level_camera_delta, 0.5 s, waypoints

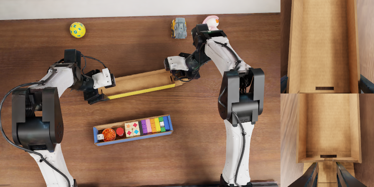R 144 870 417, -49 87 -11, -20 0 98, 25. L -138 882 360, 54 83 12, 20 1 -98, 73. Camera 896, 0 93 37, 100 0 0

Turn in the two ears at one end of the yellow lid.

R539468507491519497506 L502502500500501500496
